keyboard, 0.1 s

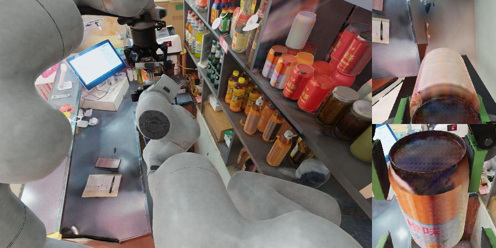R -122 467 609, -16 39 91, 99 0 17, 88. L -131 411 631, 0 100 1, 98 0 18, 65. Camera 1144, 0 74 67, 100 0 0

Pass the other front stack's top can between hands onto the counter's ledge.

R> d20 f15 w3 e6 L> a23 f15 s6 x20
